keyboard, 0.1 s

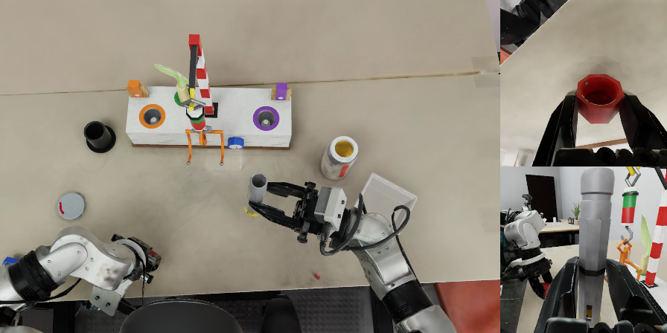R 15 724 176, -94 -18 30, 30 4 95, 25. L -179 894 113, 12 97 22, -86 0 51, 36. Camera 924, 0 96 29, 100 0 0

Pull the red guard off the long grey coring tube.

R> x25 L> f3 x36
